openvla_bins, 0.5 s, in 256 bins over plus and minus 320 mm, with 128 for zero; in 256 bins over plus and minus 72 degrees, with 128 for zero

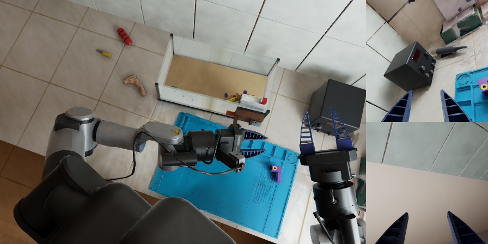R 318 -16 723, -17 -99 2, -90 16 41, 49. L 233 64 920, 98 -1 19, -6 92 38, 35. Camera 1055, 0 -27 -96

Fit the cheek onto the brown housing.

128 128 128 128 128 128 119 141 154 147 88 105 135 89
